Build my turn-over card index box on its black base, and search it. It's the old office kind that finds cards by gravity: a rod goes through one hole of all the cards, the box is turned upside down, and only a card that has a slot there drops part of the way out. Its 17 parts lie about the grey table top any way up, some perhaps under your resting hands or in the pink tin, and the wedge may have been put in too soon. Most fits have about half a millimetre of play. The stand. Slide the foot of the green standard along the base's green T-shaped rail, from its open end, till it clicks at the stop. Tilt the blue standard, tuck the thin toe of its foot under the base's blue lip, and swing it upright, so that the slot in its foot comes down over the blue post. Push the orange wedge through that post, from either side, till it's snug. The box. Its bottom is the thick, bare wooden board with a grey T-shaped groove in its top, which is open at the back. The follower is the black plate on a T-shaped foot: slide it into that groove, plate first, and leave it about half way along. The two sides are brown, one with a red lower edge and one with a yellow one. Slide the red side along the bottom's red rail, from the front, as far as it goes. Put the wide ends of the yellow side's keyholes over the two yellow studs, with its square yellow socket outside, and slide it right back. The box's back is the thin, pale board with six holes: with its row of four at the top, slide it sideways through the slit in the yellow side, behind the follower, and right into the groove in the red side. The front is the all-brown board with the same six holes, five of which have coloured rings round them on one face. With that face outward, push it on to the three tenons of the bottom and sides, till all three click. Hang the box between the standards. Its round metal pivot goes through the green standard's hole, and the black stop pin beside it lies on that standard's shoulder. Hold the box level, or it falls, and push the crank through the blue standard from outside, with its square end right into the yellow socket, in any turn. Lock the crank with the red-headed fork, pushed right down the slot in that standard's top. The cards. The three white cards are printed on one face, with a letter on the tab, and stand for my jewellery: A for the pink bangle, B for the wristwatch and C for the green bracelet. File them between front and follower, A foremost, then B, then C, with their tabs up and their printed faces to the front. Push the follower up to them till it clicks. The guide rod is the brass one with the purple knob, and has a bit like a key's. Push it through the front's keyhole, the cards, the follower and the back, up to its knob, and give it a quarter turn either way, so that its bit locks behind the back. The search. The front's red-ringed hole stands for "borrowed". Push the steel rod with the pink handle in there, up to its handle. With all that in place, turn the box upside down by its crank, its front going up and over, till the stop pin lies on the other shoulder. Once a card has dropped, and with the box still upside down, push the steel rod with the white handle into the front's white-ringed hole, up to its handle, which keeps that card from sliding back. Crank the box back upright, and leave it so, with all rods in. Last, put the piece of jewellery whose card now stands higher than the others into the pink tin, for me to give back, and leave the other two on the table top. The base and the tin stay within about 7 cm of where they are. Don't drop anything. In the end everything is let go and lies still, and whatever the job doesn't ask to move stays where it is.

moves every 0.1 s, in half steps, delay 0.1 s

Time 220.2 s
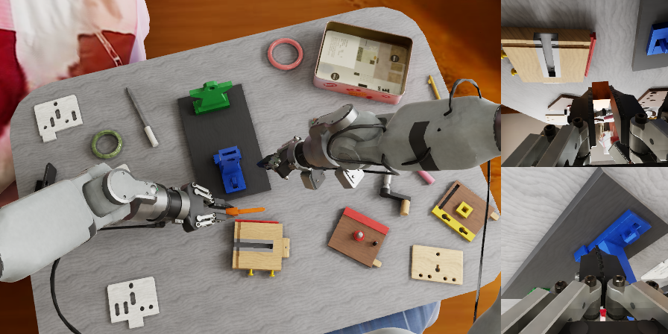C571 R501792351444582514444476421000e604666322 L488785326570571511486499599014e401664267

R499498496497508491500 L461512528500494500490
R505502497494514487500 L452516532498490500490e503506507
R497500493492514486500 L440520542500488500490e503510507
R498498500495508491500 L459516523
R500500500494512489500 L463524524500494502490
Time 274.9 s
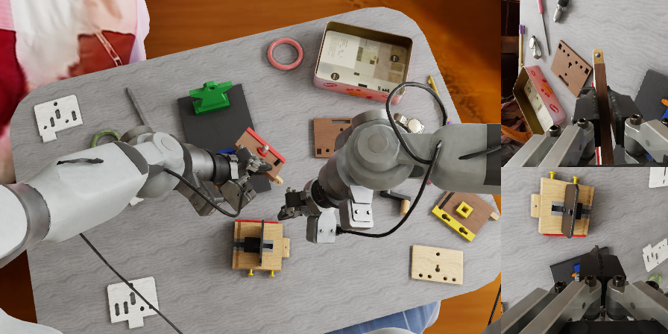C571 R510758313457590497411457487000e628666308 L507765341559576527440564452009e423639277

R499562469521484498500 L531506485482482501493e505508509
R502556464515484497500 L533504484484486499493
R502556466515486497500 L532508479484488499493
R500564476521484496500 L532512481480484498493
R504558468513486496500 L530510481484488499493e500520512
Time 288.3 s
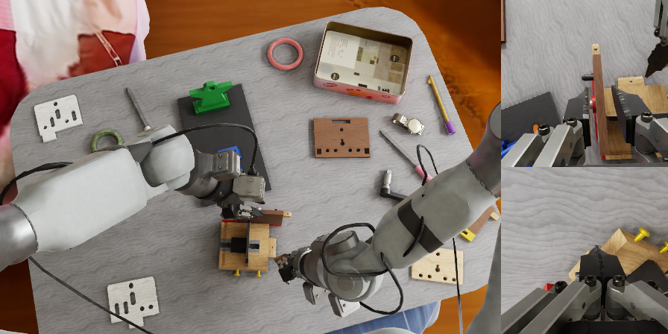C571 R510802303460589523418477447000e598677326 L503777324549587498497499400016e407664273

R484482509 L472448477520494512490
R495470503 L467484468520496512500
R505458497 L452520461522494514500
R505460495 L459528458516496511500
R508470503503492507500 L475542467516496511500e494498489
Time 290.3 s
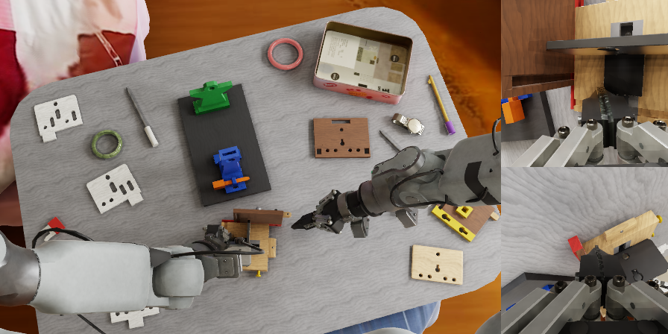C571 R519797319426565485483460410000e618668315 L488800316524588542506542409000e408667274

R506520523503486507500 L492512486e523484520
R496514513 L492512486
R486510500 L492512486
R484508497 L492512486
R488506498 L492512486e516492513
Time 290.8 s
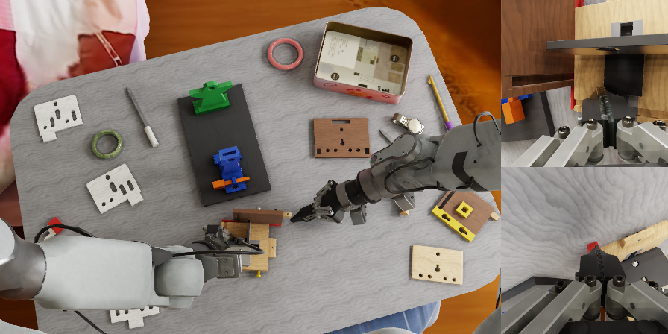C571 R518801323425562479493460408000e613673319 L488800316524588542506542409000e410665276

R488506500 L492512486e518490515
R486506500 L492512486
R488506500 L492512486
R492504501 L492512486
R494500501 L492512486
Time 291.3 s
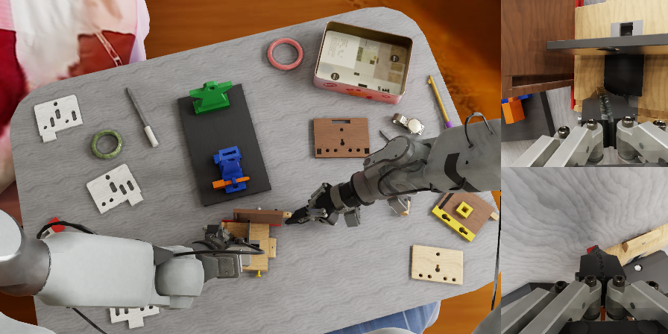C571 R516803322425562479493460408000e611674320 L488800316524588542506542409000e412663278

R496498501 L492512486e511498508
L492512486e511498508
L492512486
L492512486
L492512486
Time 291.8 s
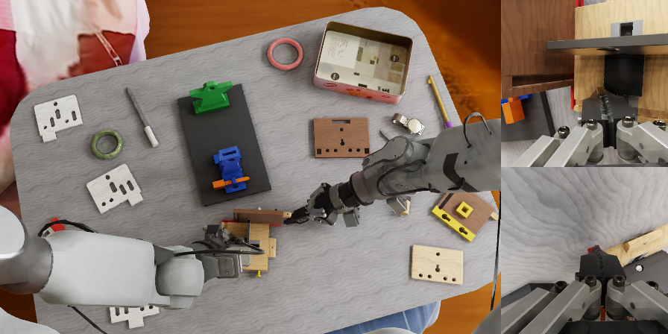C571 R515803322425562479493461408000e611675320 L488800316524588542506542409000e413662279

L492512486
L492512486
L492512486
L492512486
L492512486
L492512486
L492512486
R488498500502500502500 L492512486
R478498498 L492512486
R479498494500498502500 L492512486
R482500497 L492512486
R486502500 L492512486
R487502502 L492512486
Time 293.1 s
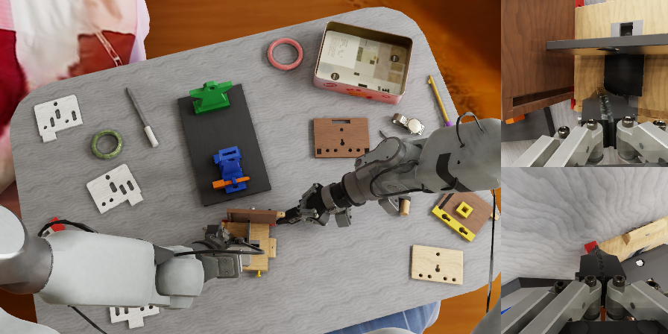C571 R511802322424561479494461408000e609675321 L488800316524588542506542409000e413662279

R489502502 L492512486
R492500501 L492512486
R490500500 L492512486
R488502500 L492512486
R490502500 L492512486
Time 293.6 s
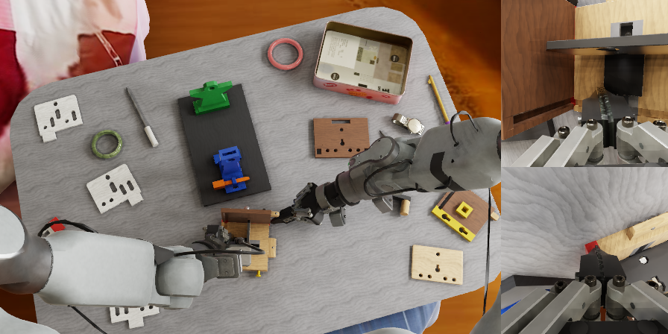C571 R508802322424561479494461408000e607676322 L488800316524588542506542409000e413662279

R496500499 L492512486
R496498499 L492512486
R496498499 L492512486
R496498499 L492512486
R496498499 L492512486
R496498499 L492512486
R496498499 L492512486
R496498499 L492512486
R496498499 L492512486
R496498499 L492512486
R496498499 L492512486
R496498499 L492512486
R496498499 L492512486
R504494501 L496508489
R510492502 L495506491
R514492502 L497504493
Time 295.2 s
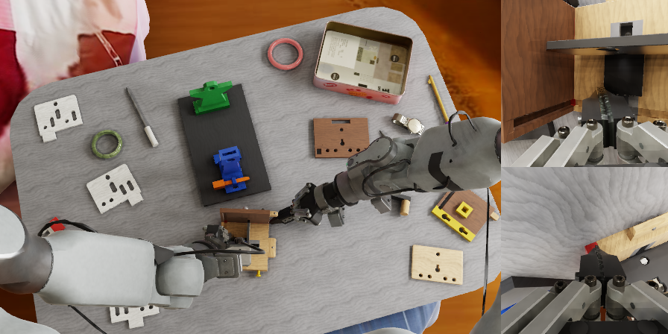C571 R507802322424561479494461408000e607676322 L487800316524588542506541409000e413662279

R518498501 L499502496
R518500501 L500498498
R518500501 L502496500e515486509
R518498501 L504496503e516484511
R514500500 L501496504
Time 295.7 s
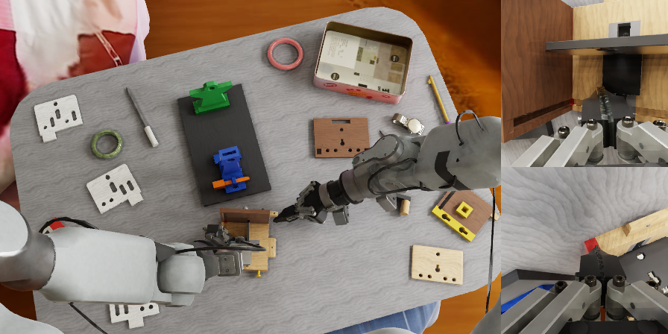C571 R510801323423561479494461408000e609675321 L488800315523589540506540408000e415660279

R510502500
R508502499
R508504499
R508504499
R508504499
R508504499
R508504499
R506502501
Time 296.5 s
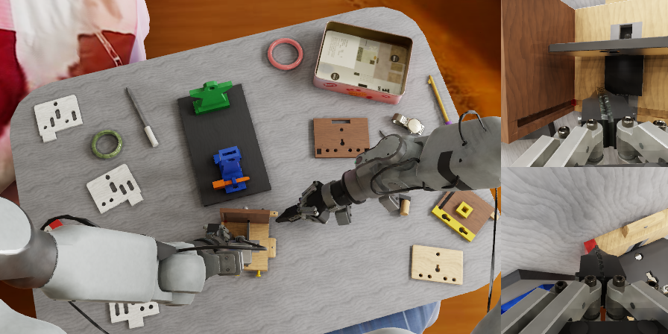C571 R511801323423561479494461408000e610674321 L488799316523589540506540408000e416659280

hold
hold
hold
R528490503500502498540 L497482495
R555480508503504496540 L494462489
R548482506501504496540 L496466489
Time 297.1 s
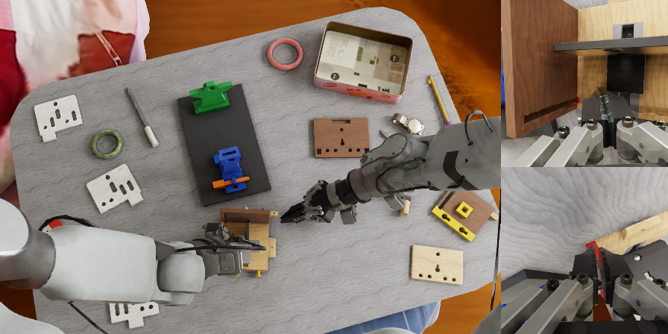C571 R515800323424562480493462408018e612672319 L487797315523589540506540409000e415657279

R547488500501506492540 L486464487
R559490500502508488540 L473456483
R571490500502510486540 L468448484
R538492501501506492533 L482470489
R539492499501506492520 L475470490
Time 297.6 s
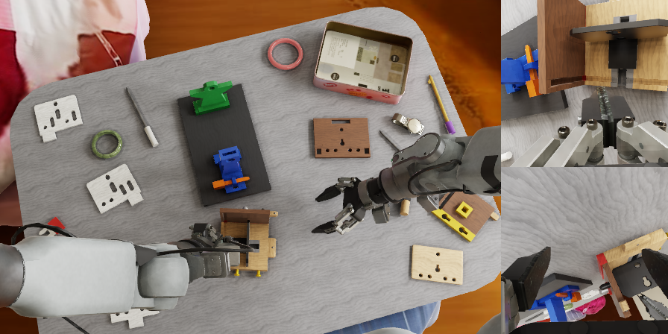C571 R530797325429569486483465408087e623665312 L482787313523589540506540409000e411646270

R557492500502508488509 L460460483e485448449
R571490500502512486500 L450448485e481440434
R539492499501506492500 L469468490
R539492499501506492500 L469470490
R559492502504508489500 L458462482
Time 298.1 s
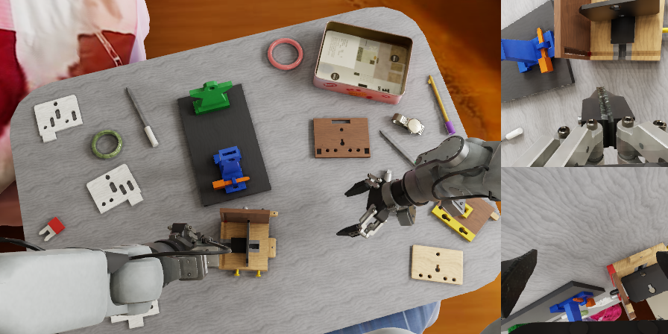C571 R544796325435576492474468409101e630659304 L473778310523589540506540409000e407636259

R571492502504512487500 L446454486
R538494501501506492500 L467472492
R536492500501506494500 L463476489
R559492502502508488500e532488455 L453472481
R571494502502512486500 L438466483
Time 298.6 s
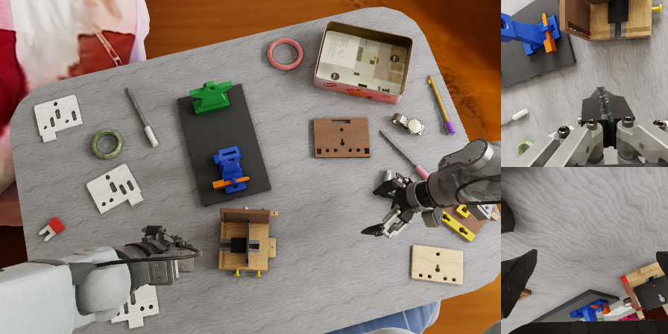C571 R558795326443582498465473410101e637655296 L463769307523589540506540408000e404628244

R538492505503508492500 L461478491
R540494503503506492500 L467488492
R559494502502508488500 L460490487
R571494502502510486500 L448490487
R540494501501506492500 L467494494
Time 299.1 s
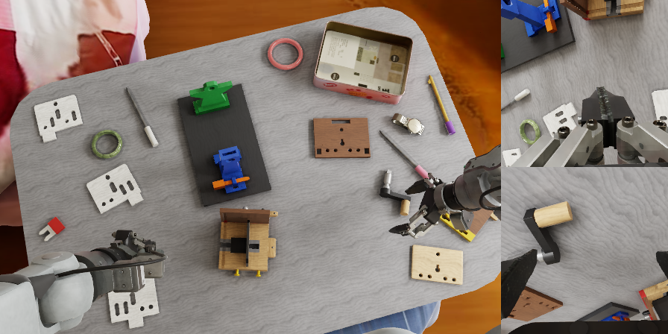C571 R573794326452588504455479413101e642650287 L452765304523589540506540408000e403624232

R542496501501508492500 L486498498e493504484
R560496503502510488500 Le494506491
R573494503503510484500
R542496501504506491500
R542496501503506492500
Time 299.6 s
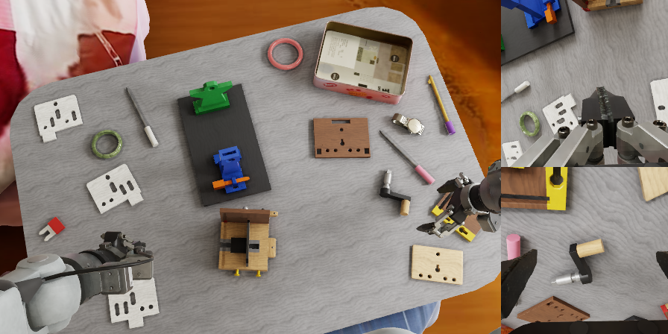C571 R588793327461592509447486416101e640643284 L449764303523589540506540409000e402624228

R561498501502510488500
R575496503503510484500
R544496502502506490500
R538498503501506492500
R544498504501508492500
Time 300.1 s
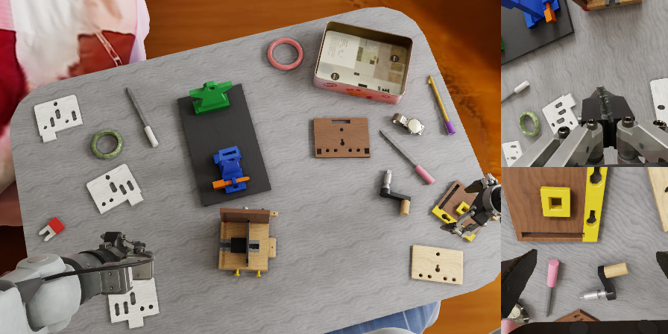C571 R601792327471595513441493420101e638638282 L449764303523589540506540408000e402624228

R546498502502508490500
R540498503501506492500
R528500501501504494500
R520506503
R513510504503502496500
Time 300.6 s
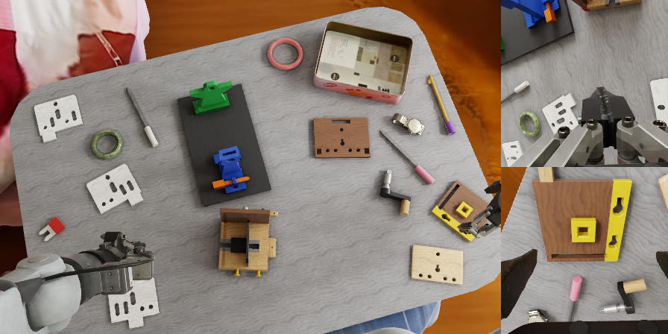C571 R610792328477596515436497423101e637636282 L449764303523589540506540408000e402624228

R509512504
R506512501
R508510503500502498500
R507510505e498506510
R505510505
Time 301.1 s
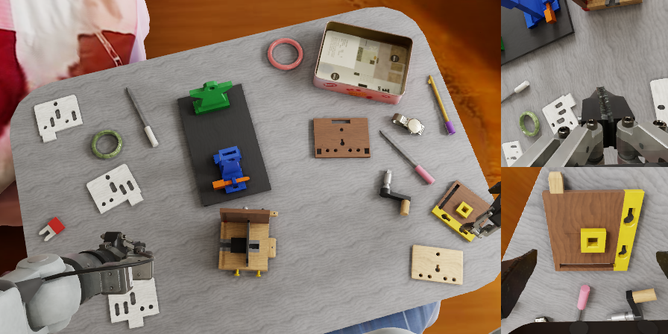C571 R612795328479596517435499424101e638638283 L449764303523589540506540408000e402624228

R506506503
hold
hold
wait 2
R495518503
R491532505500500498500
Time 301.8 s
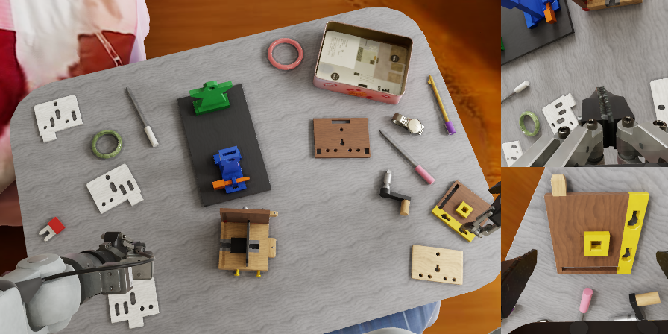C571 R613797329480596517435500424101e638639284 L449764303523589540506540408000e402624228

R491530503
R493522505
R497520506
R498518502
R498514502
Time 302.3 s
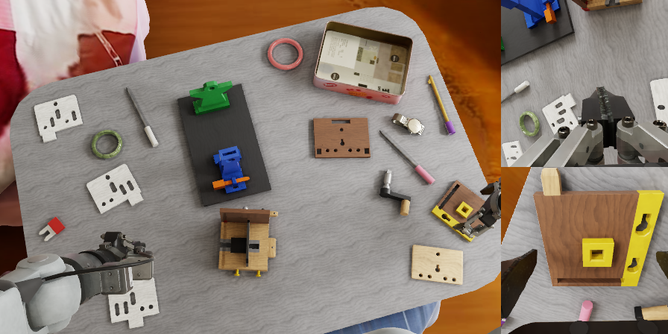C571 R611803330480597517435500424101e641646285 L449764303523589540506540408000e402624228

R498512502
R498508502
R498508502
R500510502
R500512502
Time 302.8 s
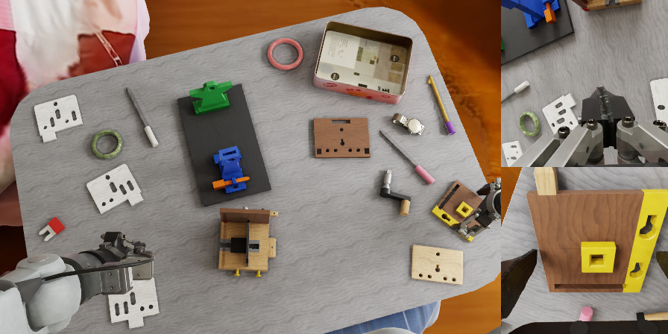C571 R611805331480597517435500424101e642649285 L449764303523589540506540408000e402624228

R500508500
hold
hold
hold
R500500500500500498460
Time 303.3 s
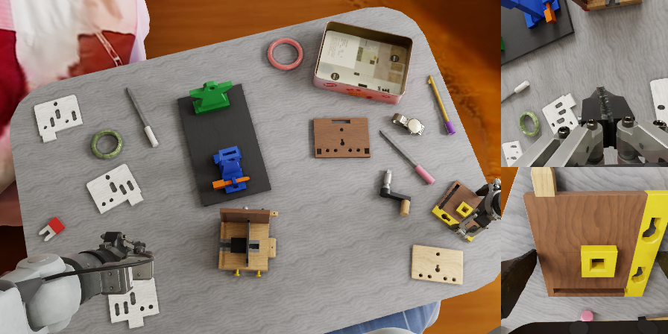C571 R610807331480597517435500424101e643651285 L449764303523589540506540408000e402624228

R500500500500500500460
R500498500500500500460
R500498500500500500460
R500498500500500500460
hold
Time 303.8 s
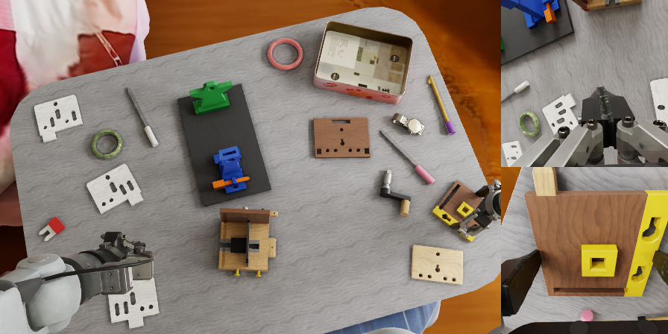C571 R611806331481597517435501424094e642650285 L449764303523589540506540408000e402624228

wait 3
R498476500 L521492520489494492524
R498456500 L542484540480488484524
R499466504 L527484541490494490519
R481466503506496501490 L522488534489494492505
R461454503512492500490 L531488534482490487500
R457454504512490500490 L530486540488492490500
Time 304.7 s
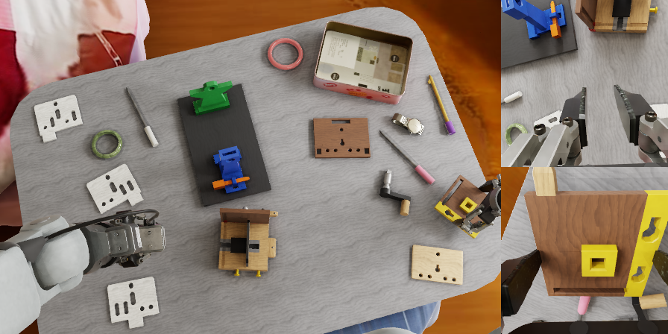C571 R610799331481596518436502423094e640643284 L456761308529591531516527405024e403624234

R447466503514488502490 L528488539488492490500
R440472508518484501490 L532488536484492489500
R434472505518484501490 L527488541486492489500
R432470506518484501490 L530488540486490489500
R430470508520484502490 L531490540484490487500
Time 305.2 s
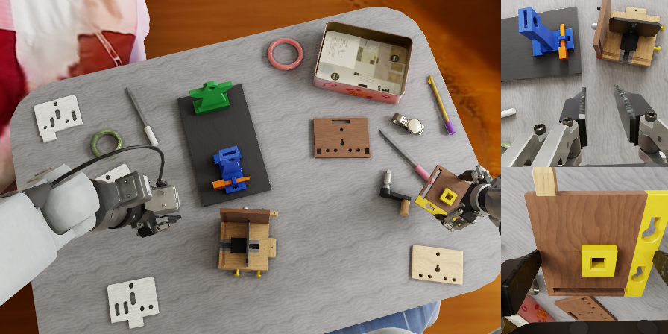C571 R595789334478592532446516417094e637636283 L465757318537591519527509404024e407625246

R430472508520484502490 L531490540484492487500
R430472504518484501490e494500509 L527492541484490489500
R430472504518484501490e496504511 L531490542484490489500
R432474504518484501490 L531490540486490489500
R432476506518484501490 L531494540486490487500e509528540
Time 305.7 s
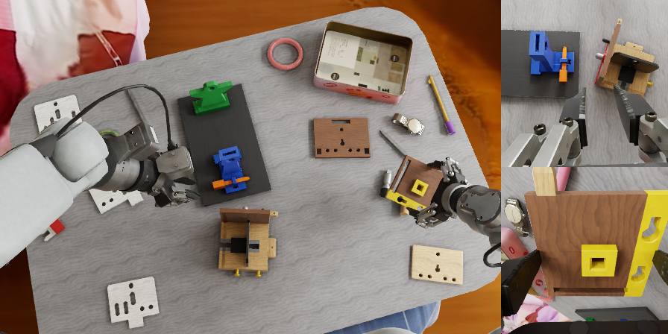C571 R579781337472585545458532415094e637637284 L474754327547588509535490407024e411629257

R430476506518484501490 L533494540484490487500e509532542
R432476506518484503490 L531496540484490487500
R430478504518484503490 L533494542484490487500
R432478506520484502490 L533498542484490489500
R430478504518484501490 L531498542486490489500
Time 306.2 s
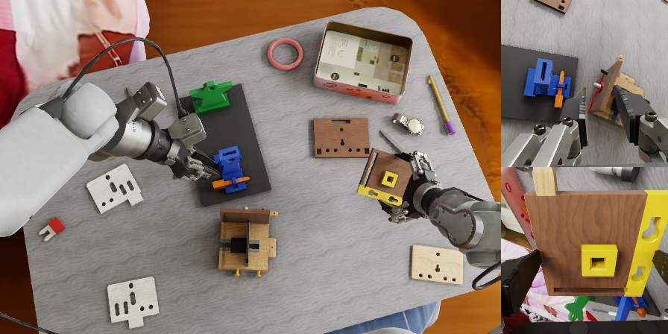C571 R564775340466577554469546416094e638642286 L482752335556583501540474412024e414634266

R432480506518486501490 L532502538486490489500
R428480507520484502490 L532506536486490489500
R432482504518484501490e478528543 L533506534486492489500
R432484506518484501490 L527516521493496493500
R428484507520484502490 L525526510
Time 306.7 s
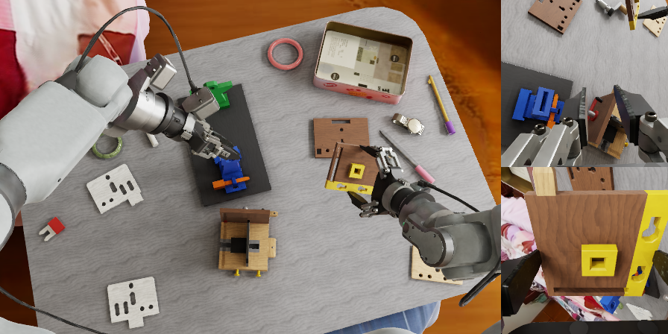C571 R547769343457566562480561423094e636651294 L491751343564577494544457421024e420642276

R432488506518484499490 L524530502498498500500
R434490507518484499490 L516518501
R431488510520484502490 L506508501
R433492510518484501490
R433494510518484499490
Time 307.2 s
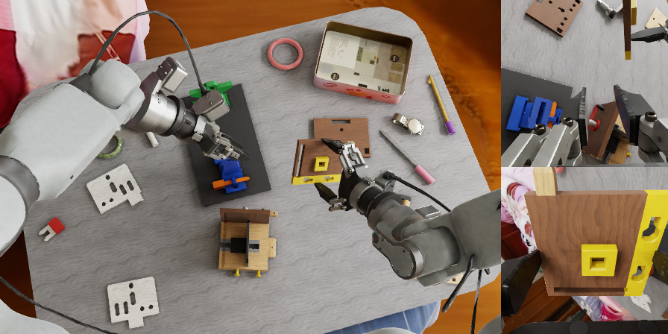C571 R527765345447552567491575434094e624657309 L495756344565576494544456422024e421645279

R435494513518486499490
R441494510516486499490
R458496507512490500490
R468498507510494500490
R470500507510494500490
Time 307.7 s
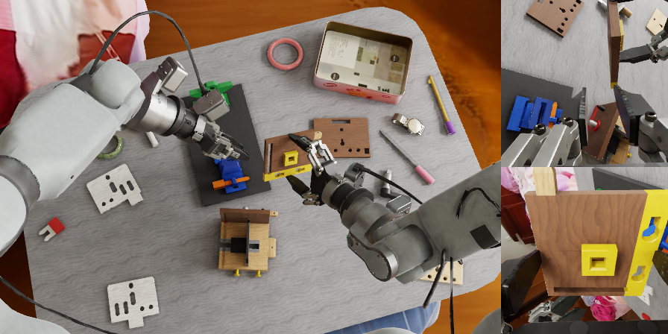C571 R513763348439543567499583445094e613662318 L495756344565576494544456422024e421645280

R473498505508494501490
R481500507506496501490
R483498505506496501490
R485498503506496499490
R487500504
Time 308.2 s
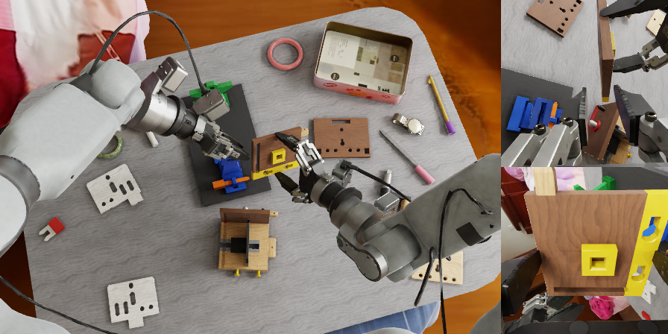C571 R508763349436539567501587450094e608665321 L495756345565576494544456422024e421645280

R487500504504498501490
R487498504504496501490
R489500504
R495498503
hold
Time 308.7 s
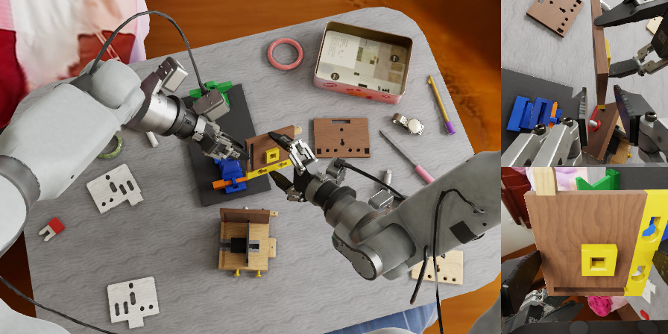C571 R505763349435538566502588452094e605665322 L495756345565576494544456422024e421646280

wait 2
L511512498
L521522496
L520520491
L518516493
L515516497
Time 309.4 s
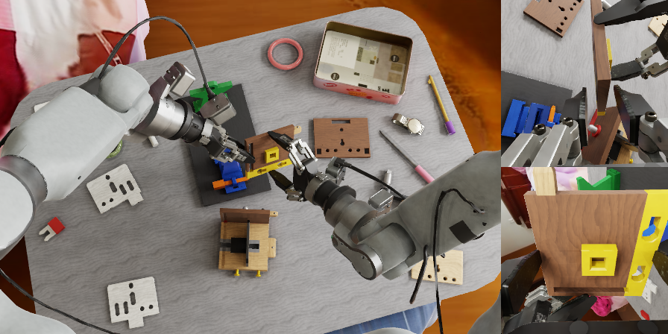C571 R505763349435537566502588452094e605665322 L498759344564576494545456422024e422647281

L515516497
L513512496e493520503
L509508497e492518501
L509506497
L509510497
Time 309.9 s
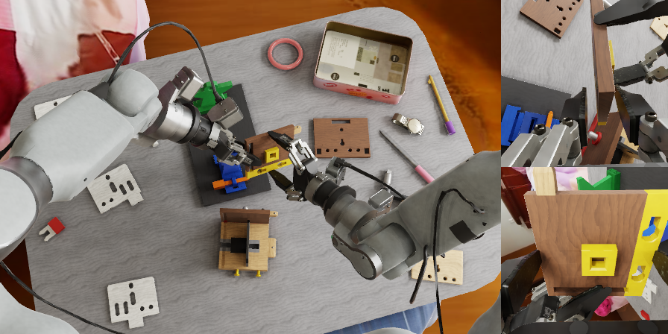C571 R505763349435537566502588452094e605665322 L501762344565576494545456422024e422650282

L511512496
L509508497
L505502497
hold
hold
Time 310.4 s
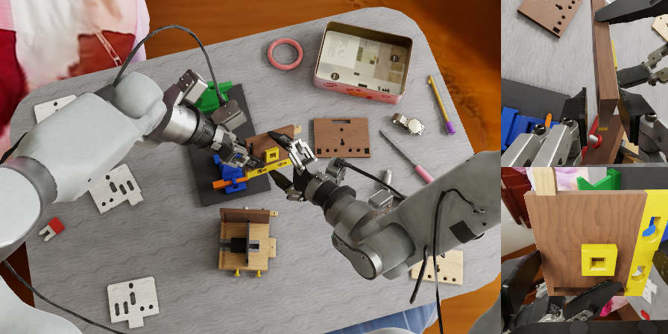C571 R505763349435537566502588452094e605665322 L502764344564576494545456422024e422651283

hold
L500498500500502498476
L500498500500500498476
L498502502500500500486
L500502500500500500493
L500500500500500500493
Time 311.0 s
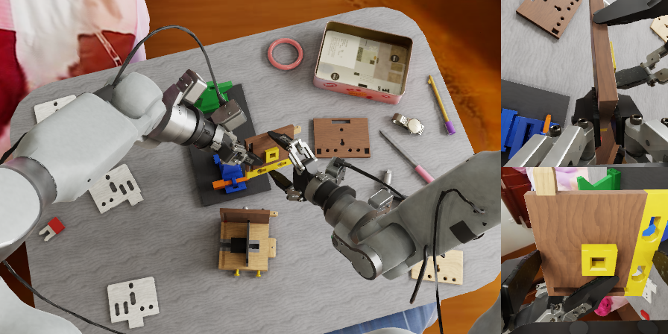C571 R505763349435537566502588452094e605665322 L502764344565576494544456422009e422652283

L498500500500500500492
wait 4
R500502500502500500514
R500502500502500500508
R500502500500500500507
hold
hold
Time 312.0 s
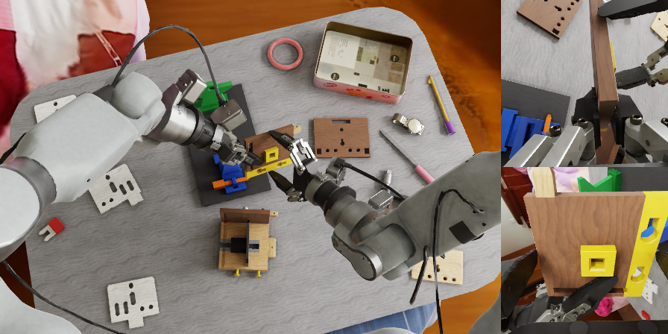C571 R505763349435537566502588453100e605666322 L502764344565576494544456422009e422652283

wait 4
R510494490
R518488481
R522490480
R512494488
R510496490
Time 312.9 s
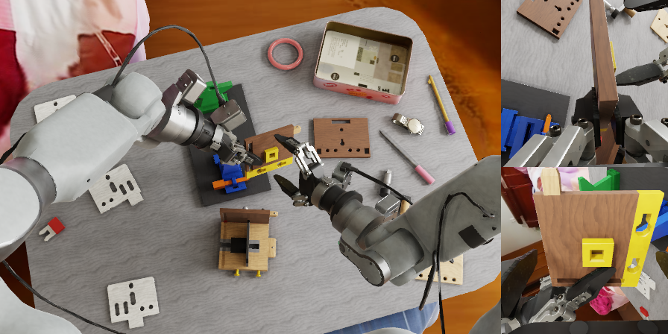C571 R507761347435537566502588453100e608664321 L502764344565576494544456422009e422652283

R510494488
R512496488
R510496490
R510494490
R510494490
